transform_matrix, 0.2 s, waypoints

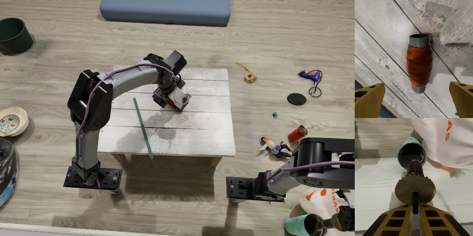R -104 -566 387, -20 -8 -98, 2 -100 8, 7. L 351 31 382, 20 -16 -97, -76 60 -26, 82. Camera -138 -19 1137, 45 2 -89, 6 -100 1
right matrix: 0.980 0.023 -0.196 -0.104 0.008 -0.997 -0.079 -0.566 -0.197 0.076 -0.978 0.387; gripper: 0.007
left matrix: -0.624 -0.755 0.200 0.351 -0.781 0.603 -0.159 0.031 -0.001 -0.255 -0.967 0.382; gripper: 0.082

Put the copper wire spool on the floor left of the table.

right matrix: 0.981 0.024 -0.191 -0.103 0.016 -0.999 -0.044 -0.560 -0.192 0.040 -0.981 0.385; gripper: 0.000
left gripper: 0.080
